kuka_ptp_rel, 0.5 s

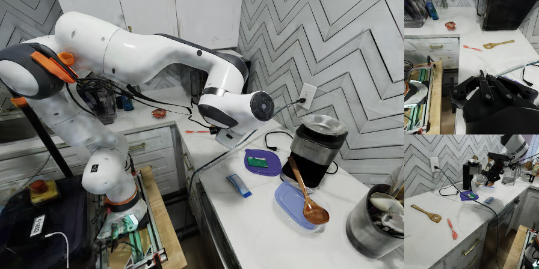R joints -18 -17 -13 -132 41 97 57, 429 -55 201, 15 71 -69, 98 -20 2, 6. Camera 100 -542 611, 36 72 -59, 89 -46 -2

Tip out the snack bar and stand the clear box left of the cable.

PTP_REL {A1 2.32, A2 -5.19, A3 15.30, A4 -2.65, A5 -10.92, A6 13.67, A7 15.43}
GRIP(0.3)
